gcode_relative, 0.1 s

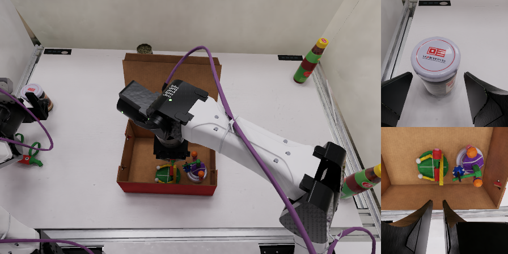R 237 25 154, 30 -2 -95, -6 -100 0, 16. L 464 484 73, 99 1 -16, 1 -100 1, 79. Camera -1 5 702, 51 -4 -86, -2 -100 4

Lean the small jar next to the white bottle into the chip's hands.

T1 G91 G1 X0.0 Y0.0 Z0.0 A0.0 B0.0 C0.0 S14.9
T2 G91 G1 X1.2 Y-0.2 Z-1.4 A0.0 B0.0 C0.0 S79.4
